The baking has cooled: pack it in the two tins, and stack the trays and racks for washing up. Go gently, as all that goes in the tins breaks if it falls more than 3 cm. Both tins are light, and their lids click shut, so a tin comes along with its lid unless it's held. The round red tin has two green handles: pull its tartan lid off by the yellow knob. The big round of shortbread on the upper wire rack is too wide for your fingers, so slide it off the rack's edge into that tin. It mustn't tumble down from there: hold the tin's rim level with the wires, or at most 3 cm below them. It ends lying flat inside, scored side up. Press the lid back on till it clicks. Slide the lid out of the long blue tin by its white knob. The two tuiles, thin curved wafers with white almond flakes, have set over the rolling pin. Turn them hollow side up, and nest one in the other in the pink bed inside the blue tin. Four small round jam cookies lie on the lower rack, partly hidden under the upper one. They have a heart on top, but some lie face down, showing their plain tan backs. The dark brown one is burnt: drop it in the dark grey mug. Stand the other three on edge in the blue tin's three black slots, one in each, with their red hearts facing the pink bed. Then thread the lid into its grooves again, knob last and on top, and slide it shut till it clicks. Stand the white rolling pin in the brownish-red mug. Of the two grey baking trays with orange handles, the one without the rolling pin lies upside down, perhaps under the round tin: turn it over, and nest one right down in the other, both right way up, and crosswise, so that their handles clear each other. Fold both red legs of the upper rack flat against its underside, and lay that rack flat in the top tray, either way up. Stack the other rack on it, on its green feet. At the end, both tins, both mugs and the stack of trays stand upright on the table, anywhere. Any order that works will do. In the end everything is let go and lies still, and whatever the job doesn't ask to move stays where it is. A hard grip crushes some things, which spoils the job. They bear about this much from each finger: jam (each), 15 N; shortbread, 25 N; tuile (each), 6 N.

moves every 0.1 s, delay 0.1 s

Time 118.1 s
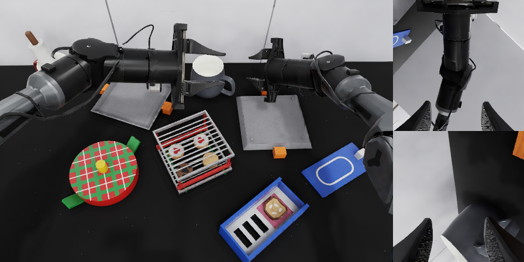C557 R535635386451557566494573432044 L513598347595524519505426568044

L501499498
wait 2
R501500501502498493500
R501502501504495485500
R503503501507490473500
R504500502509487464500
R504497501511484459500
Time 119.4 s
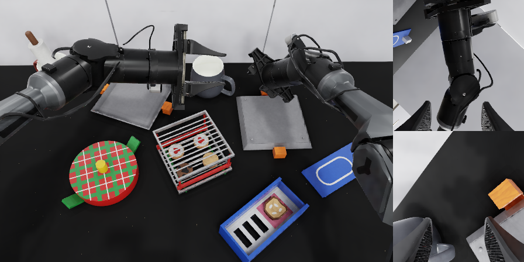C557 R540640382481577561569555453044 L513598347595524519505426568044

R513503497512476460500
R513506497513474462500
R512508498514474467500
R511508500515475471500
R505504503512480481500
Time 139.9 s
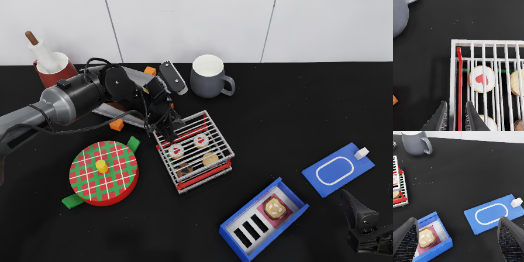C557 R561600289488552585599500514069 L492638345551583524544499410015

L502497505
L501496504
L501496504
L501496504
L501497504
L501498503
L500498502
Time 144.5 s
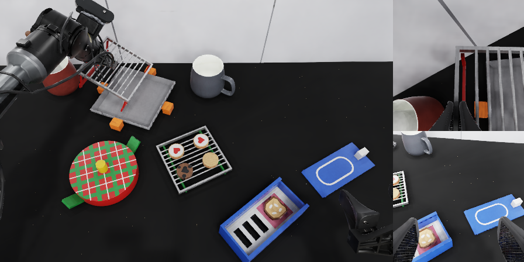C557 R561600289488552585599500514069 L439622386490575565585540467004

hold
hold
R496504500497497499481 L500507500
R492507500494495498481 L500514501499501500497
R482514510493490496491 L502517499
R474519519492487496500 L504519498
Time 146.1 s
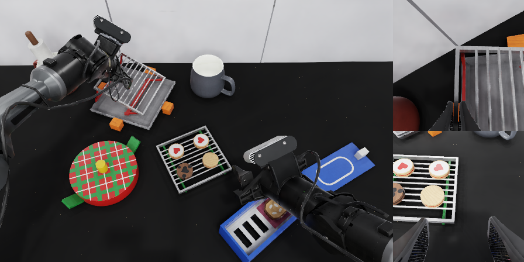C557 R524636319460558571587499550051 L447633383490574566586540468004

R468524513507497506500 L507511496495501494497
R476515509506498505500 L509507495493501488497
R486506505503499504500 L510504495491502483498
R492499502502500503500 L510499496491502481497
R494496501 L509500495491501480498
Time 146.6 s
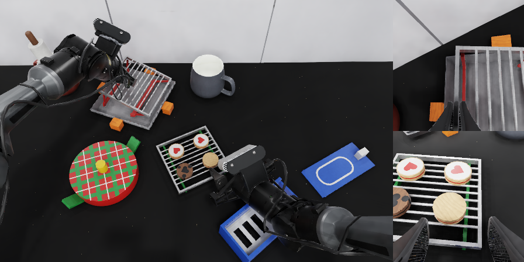C557 R514646324455552573585499553051 L450635383501579562590527465004

R494495500 L510503493491501480497
R495496500 L513507492490502480497
R496496500 L514508492490502479498
R496496501 L515509493490503479497
R497497501 L515512493490503480497
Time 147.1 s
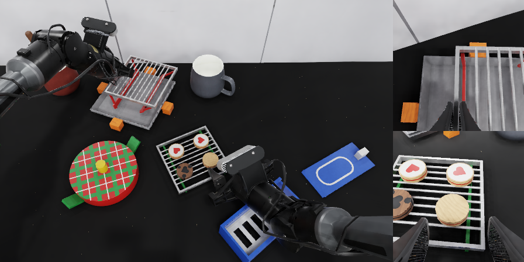C557 R513646324455551573585499553051 L453634381524581554593496464004

R498497501 L511515494492502486498
R499497501 L507518495494502492498
R499498501 L497517498496502496497
L490518501497502498497
L486519503497502499497
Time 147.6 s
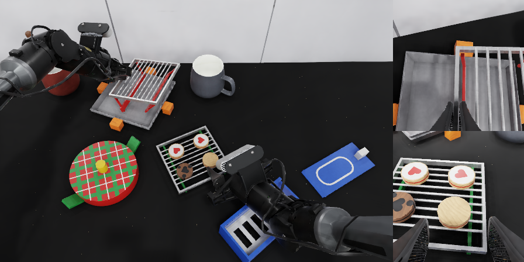C557 R513645324454550573585500553051 L454637381537579549591480464004

L484520504497501499497
L486522503497501499497
L488524503497502500497
L490527502497502500497
L492529502497502500497
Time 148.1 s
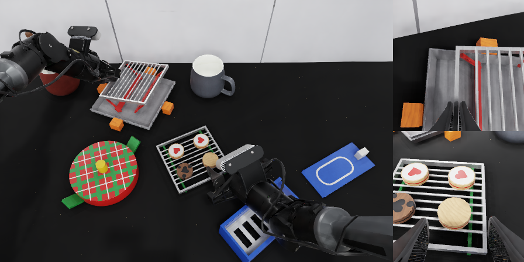C557 R513645324454550573585500553051 L447641384537579549591479465004

L496527500499502504497
L499525499501501509497
L503522498503501514497
L505520497504501517497
L505517495503502513497
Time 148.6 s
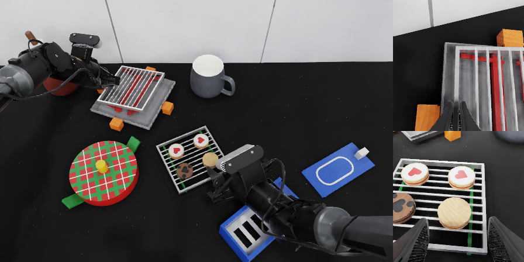C557 R513645324454550573585500553051 L444647385528581552593490465004

L504512495500502507498
L503509495
L503508495
L503508495
L503508495
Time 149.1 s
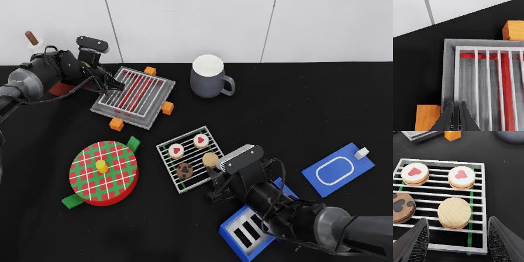C557 R513645324454550573585500553051 L444649385522581554593499464004

L503507496
L503507496
L503506496
L502505497
L501504498
L501503499
L501503499
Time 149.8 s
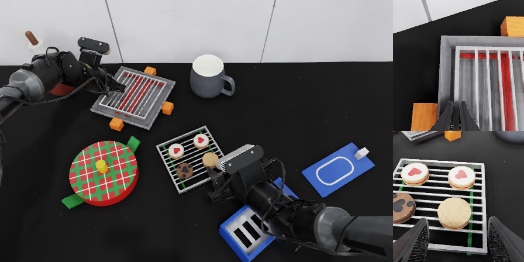C557 R513645324454550573585500553051 L445650384522582553593499463004

L501503499
hold
hold
R495504505500501500500 L500501499500500500514
R489509509500502500500 L500501499500500500509
R489512512
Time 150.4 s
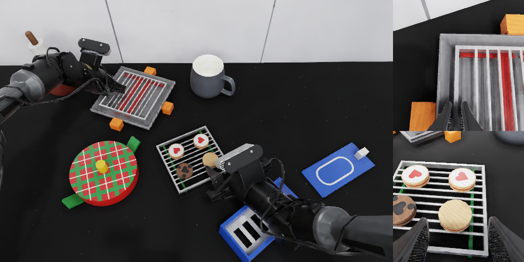C557 R512645325455550574585501552051 L445651384522582553593499463010

R491513512
R493511511 L499498502
R494510511 L499498502
R496507507 L499497502
R498505504 L499498502
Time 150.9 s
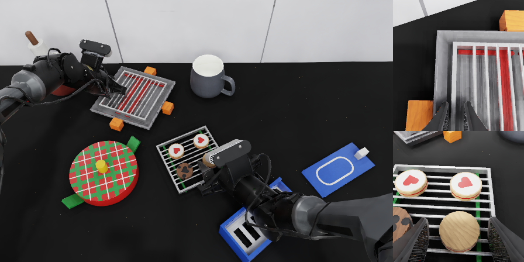C557 R508649330456550574586501551051 L445651384522583552593499463012

R500504502 L499498501
R500504501 L499498501
R500504501 L499498501
R500504501 L499498501
R500502501 L499498501
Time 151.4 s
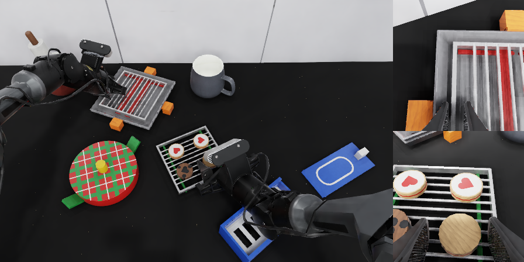C557 R508650330456550574586501551051 L445651384522582552593499463012

R500501500 L499498501
L499498501
hold
hold
hold
R500500500501500500483
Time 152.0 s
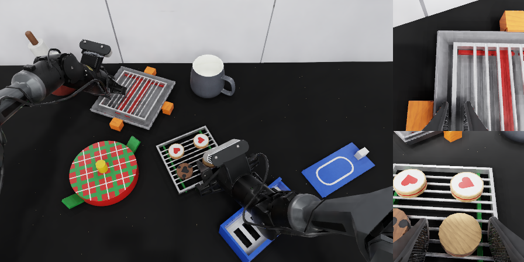C557 R507650330456550574586500551051 L445651384522582552593499463012

R500500500500501500483
R500501499500501500492
hold
hold
hold
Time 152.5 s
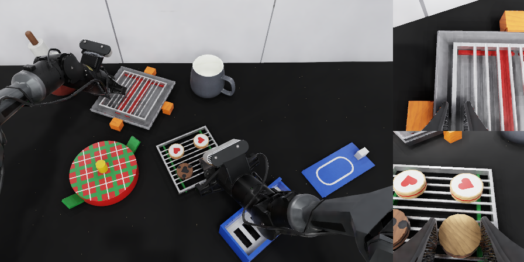C557 R507650330456550575586500551036 L445651384522582552593499463012

R501493500 L498491496
R501485500 L497482491
R500484497498498497500 L497479486
R499483494497495495500 L498482483498501500500
R500489485493489486500 L509492477497506500500
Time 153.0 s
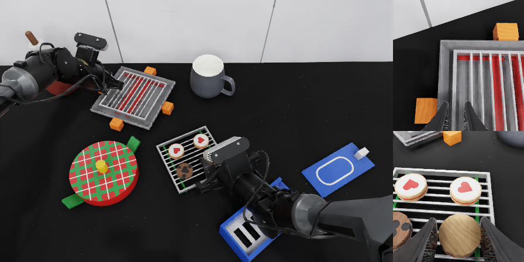C557 R507646329456552573585499552036 L445643382523580555593499463012

R501494477490483479500 L519499473497511500500
R506495469489476472500 L535505460498519499500
R512495465490473468500 L551508449499526498500
R520491463492471467500 L558508441500531497500
R525488463493469467500 L558507437501532497500
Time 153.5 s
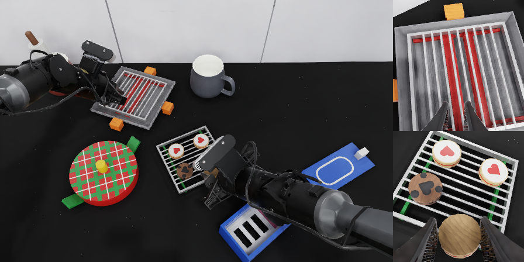C557 R509644317460576551561481577036 L457642366537581546580498440012

R528484463495467468500 L554506434502531497500
R530481463496466469500 L551505431502530498500
R531479465498465470500 L548504430502529498500
R530478466499464471500 L547503429502528499500
R529480468499463473500 L543503435502525499500
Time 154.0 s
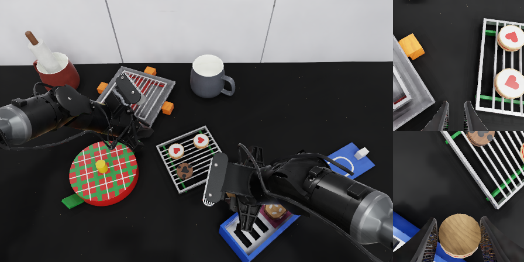C557 R518638304474591532514471595036 L475643341555578531551498414012

R528482470499462474500 L539504440501523500500
R527488476498463475500 L529504455500518500500
R526493480498464476500 L522504466499513500500
R523501487497471479500 L513504478498507500500
R520506491496477482500 L507504486498504500500
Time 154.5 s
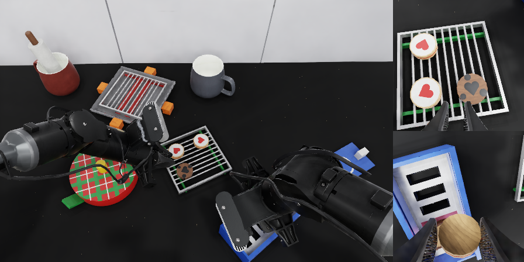C557 R527633294493598520456479587036 L487642323561576519527502404012

R514513495496487486500 L503504490497502500500
R510520497494493488500 L503504492497502500500
R508525498494497490500 L503504492497501500500
R507527497493499491500 L502504492
R507526496494499492500 L502504493
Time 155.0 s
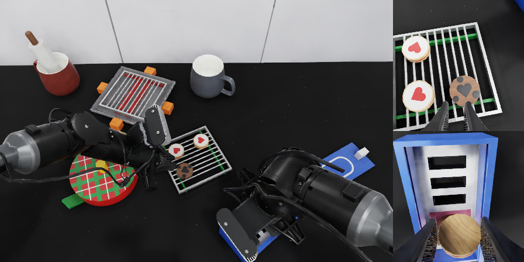C557 R530639293505599513440492579036 L488642322562577518526502403012

R506524497495499493500 L501503495
R506516497497500495500 L501501497
R506509498498500496500 L501501498
R506504498499500497500 L501501498
R506503498
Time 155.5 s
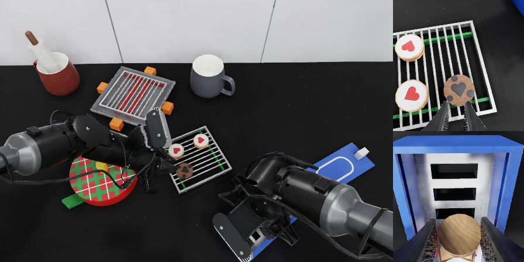C557 R531646293509599509439499579036 L488643321562577517525501403012

R506502498
R506502497
R505502498
R503502498
R501501499
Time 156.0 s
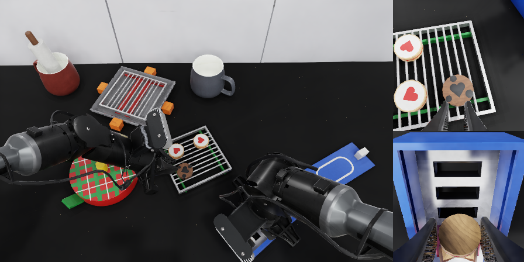C557 R532646293511599509438500579036 L489643320562577517525501403012

hold
hold
hold
R501502500 L506507502500500500538
R501504500 L512514503500500500538
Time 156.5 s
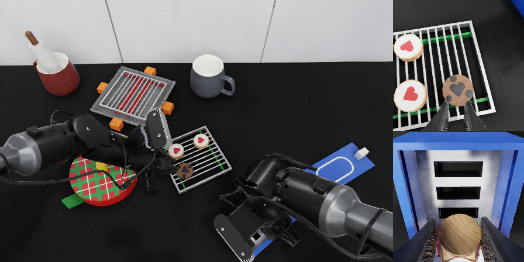C557 R532647293511599509438500579036 L489643320562577516525501403019

R502505501 L514516505500500500523
R502506501 L513515507502500500505
R501505503 L511510510503499500500
R501505504 L511508511504499499500
R501505503503500497500 L507504510503500500500
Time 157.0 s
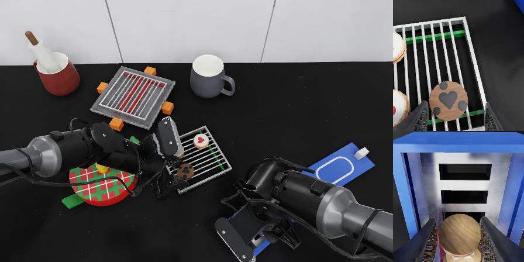C557 R532649292512599508438501578036 L493650319562577514525497403049

R500505502505501494500 L504501508503500500500
R499504500509501490500 L502498507503500500500
R498503499511501487500 L501498506504500500500
R499501500509501490500 L501498507503500500500
R500500500505501495500 L501499507503500500500
